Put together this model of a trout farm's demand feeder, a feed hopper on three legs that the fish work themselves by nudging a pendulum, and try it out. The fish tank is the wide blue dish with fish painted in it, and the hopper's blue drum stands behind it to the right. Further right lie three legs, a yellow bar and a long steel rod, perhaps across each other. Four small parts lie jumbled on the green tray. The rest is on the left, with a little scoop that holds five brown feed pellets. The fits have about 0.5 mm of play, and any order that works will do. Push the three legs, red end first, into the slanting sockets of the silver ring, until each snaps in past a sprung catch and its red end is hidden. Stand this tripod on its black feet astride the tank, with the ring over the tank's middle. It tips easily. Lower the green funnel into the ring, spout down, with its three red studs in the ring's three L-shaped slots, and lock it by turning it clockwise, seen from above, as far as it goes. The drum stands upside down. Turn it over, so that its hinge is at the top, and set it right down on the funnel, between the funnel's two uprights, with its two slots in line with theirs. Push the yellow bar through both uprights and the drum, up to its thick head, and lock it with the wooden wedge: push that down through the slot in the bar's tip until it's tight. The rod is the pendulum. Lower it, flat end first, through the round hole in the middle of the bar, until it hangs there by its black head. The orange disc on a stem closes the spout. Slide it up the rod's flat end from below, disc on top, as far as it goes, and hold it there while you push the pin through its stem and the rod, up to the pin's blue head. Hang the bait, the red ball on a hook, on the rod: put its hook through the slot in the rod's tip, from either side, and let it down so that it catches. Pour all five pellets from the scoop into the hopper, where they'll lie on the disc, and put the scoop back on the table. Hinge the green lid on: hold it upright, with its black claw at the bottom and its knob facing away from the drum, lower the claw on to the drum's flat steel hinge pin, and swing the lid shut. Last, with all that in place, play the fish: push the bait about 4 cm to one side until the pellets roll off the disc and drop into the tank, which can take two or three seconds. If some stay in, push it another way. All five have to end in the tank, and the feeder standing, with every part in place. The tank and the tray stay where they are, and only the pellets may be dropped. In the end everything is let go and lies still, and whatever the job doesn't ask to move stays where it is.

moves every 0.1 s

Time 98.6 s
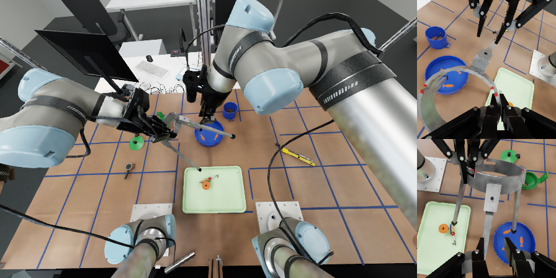C567 R485604313462593496485498599032 L460605297564577502537472411006

R510486505499501500500
R517480510499503500500
R527488525499507500500 L500501501
R536498539499511499500 L500501502501501501494
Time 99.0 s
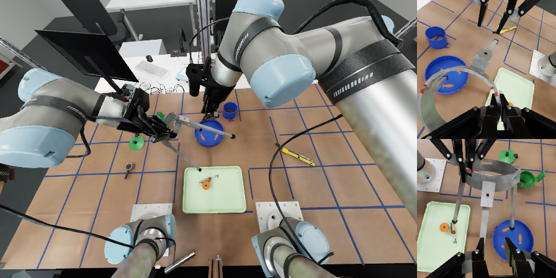C567 R488601315462593496486499599032 L460605297564577502537472411006

R544519556498517498500 L501504508503506502494
R549537569498521498500 L502507513505511504494
R551554578498525498500 L503510522508520507494
R552566582498527498500 L504512530512527510494
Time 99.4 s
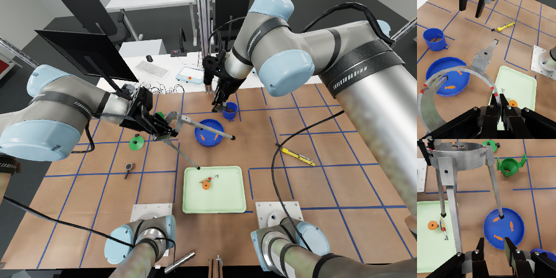C567 R498605328463593500500500600032 L461606299563578501532475409006

R550574584499528499500 L506513535514533512494
R549579583500528499500 L507513539516537513494
R547583583501529500500 L509513541517540513494
R546585582501529501500 L511512542517541514494
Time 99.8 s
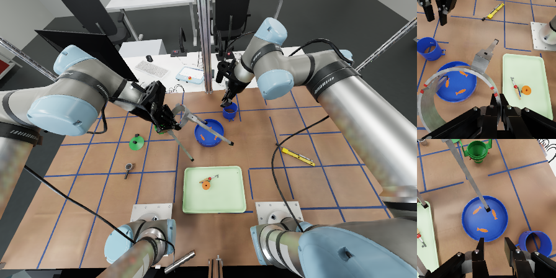C567 R510625351465593509526500596032 L462610309552585493503490401006

R545586581502529502500 L513511542517542514494
R545587580502529503500 L514511543517542514494
R545586580503528504500 L516511543517542515494
R545586580504528505500 L517511544516542515494
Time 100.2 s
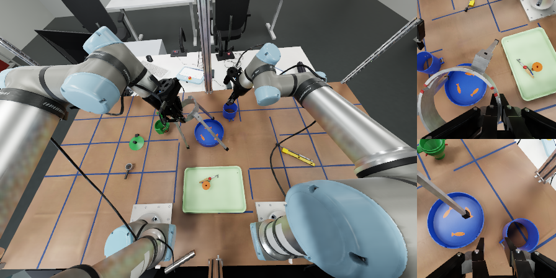C567 R519643369466592518546500589032 L465612317540591489473501404006

R546585581505528506500 L519513546516542516494
R547583582506528506500 L520514547515542516494
R545576577506526507500 L522516548514542517494
R542570572505524507500 L523518549513542517494
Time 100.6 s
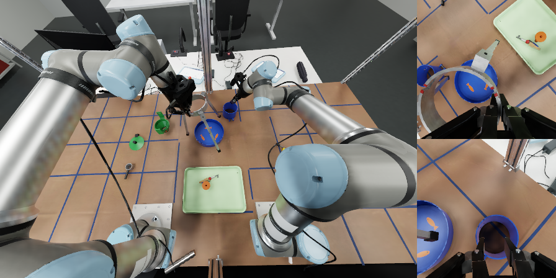C567 R531665391467589531567499574032 L470616330522597490437507422006

R534554558504518506500 L522523545511537516494
R527540545504514505500 L521527541509533515494
R518526529503509503500 L516535531506524511494
R511515517502505502500 L511541523504517508494
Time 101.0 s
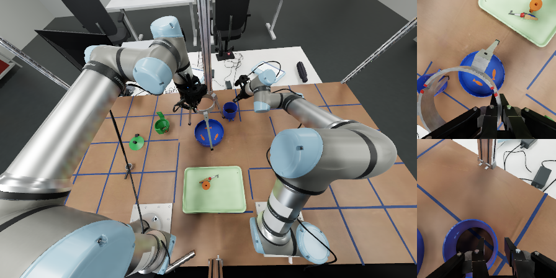C567 R538676403468587538576500565032 L475623339508599494418503443006

R506508509501503501500 L506542514503510505494
R503504505 L503542508502506503494
R502502503 L501535504501503502494
R501501502 L500527502
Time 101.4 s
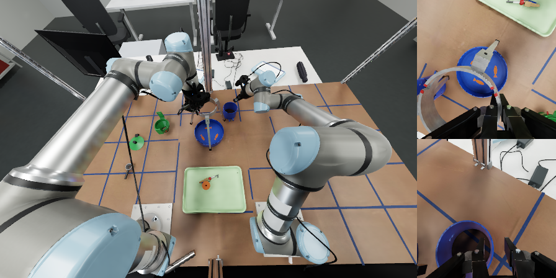C567 R539677404468586539577500563032 L476633342505600495414502449006

R501501501 L499518501
L499511500
L499506500
L499503500
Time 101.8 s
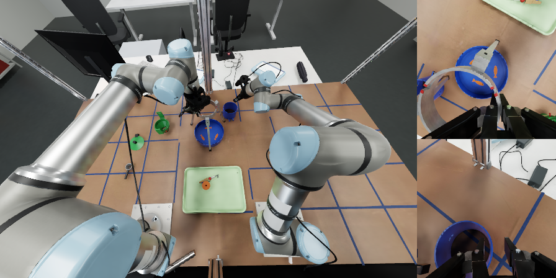C567 R539677405468586539578500563032 L476636342504600495414501449006

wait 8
L501501500
L501503500
L501507500
L501510499
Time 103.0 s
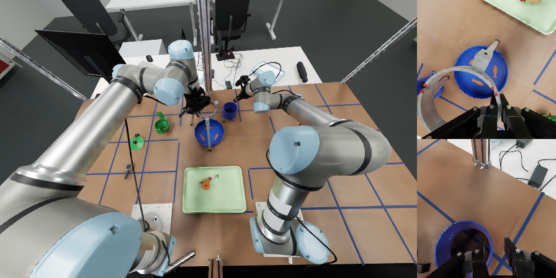C567 R539677405468586539578500563032 L476637342504600495414501449006

L501513499
L501514499
L501512499
L501510500
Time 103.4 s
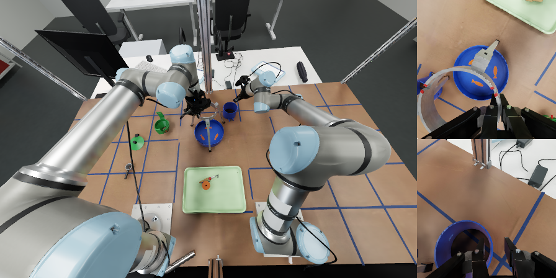C567 R539678405468586539578500563032 L476640342504600495414501449006

L500507500
L500505500
L500503500
hold
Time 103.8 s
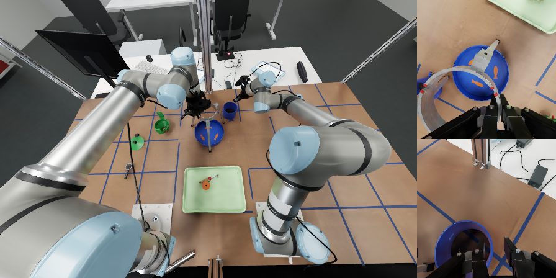C567 R539677405468586539578500563032 L477641342504600496414501449006

hold
hold
hold
L500500500500499499522
L500500500500500499522
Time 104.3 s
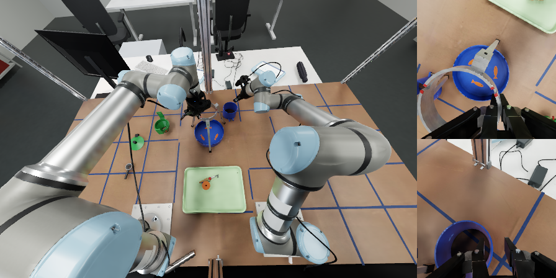C567 R539677405468586539578500563032 L477641342504600495414501449006

L500500500500500499522
L500500500500500500522
L500499500500500500511
hold
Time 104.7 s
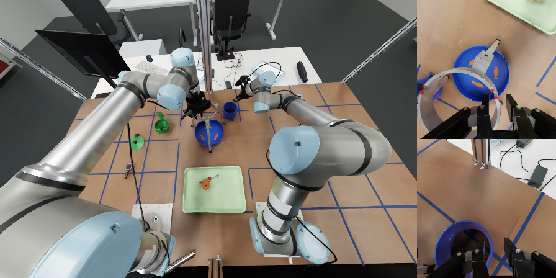C567 R539677405468586539578500563032 L477642342505600495414501449028

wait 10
L500496500
L500492500
L498480499
L497469499500499500500
L485463497500492501500
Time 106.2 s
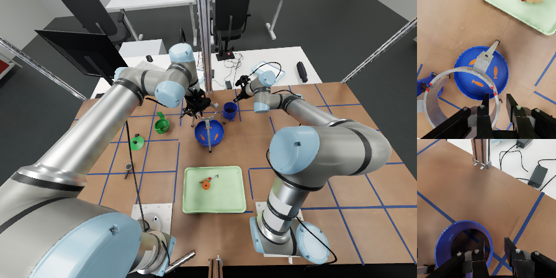C567 R539677405468586539578500563032 L477639342504600495414501449028

L473460496500486502500
L450475497501475503500
L431491498501466504500
L415515503501460504500
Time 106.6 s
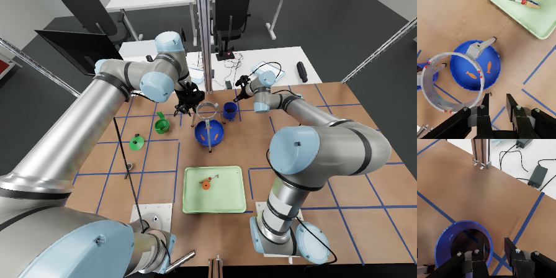C567 R539677405468586539578500563032 L466630341503600496424500434028

L405536507501457503500
L400551510501456503500
L397560512501456503500
L395564510500456502500
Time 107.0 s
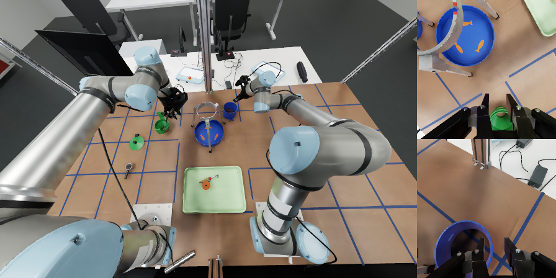C567 R539677405468586539578500563032 L443641343501600498453499412028

L394565508500456502500
L395561503501456501500
L396557499501456501500
L410546496501462501500
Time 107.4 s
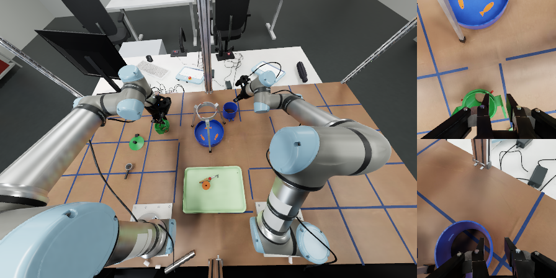C567 R539677405468586539578500563032 L421654345501600499483499401028

L423537494501467501500
L446525494500477501500
L464516495500485500500
L479509497500491500500
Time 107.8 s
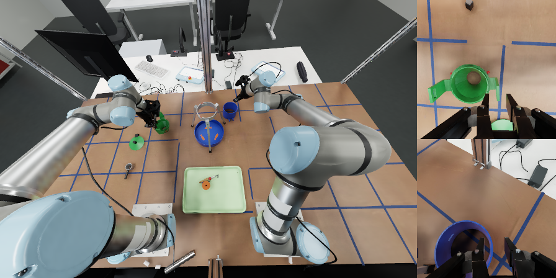C567 R539677405468586539578500563032 L404662343500600500508500400028

L489505498500495500500
L494503499
L497502499
L498502499
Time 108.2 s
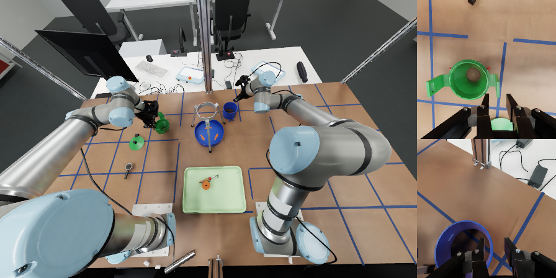C567 R539677405468586539578500563032 L402663343500600500512500401028

hold
hold
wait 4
L501503500
L501506500
